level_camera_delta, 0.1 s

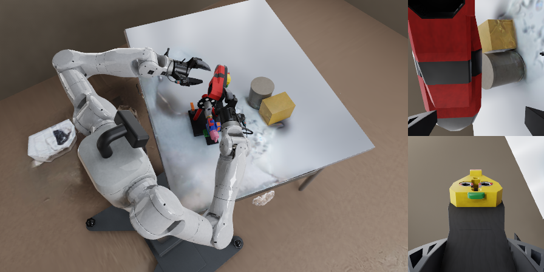R 70 872 714, -16 -1 99, -42 90 -6, 48. L 1 876 823, 86 48 18, -48 88 -7, 83. Camera 1199, 0 86 51, 100 0 0

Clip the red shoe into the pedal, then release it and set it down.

R500500500500500500457 L508496490500501498501
